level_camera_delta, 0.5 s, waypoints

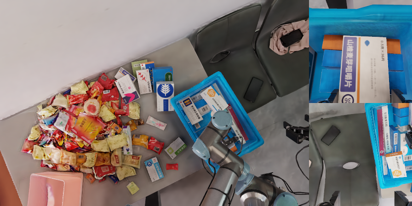R 522 827 27, -16 87 47, -95 -1 -30, 80. L 312 1143 -59, 16 94 -29, -86 -1 -51, 76. Camera 1248, 0 99 11, 100 -1 0

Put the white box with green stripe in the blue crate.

R500500500500500500501 L491444502504514500499
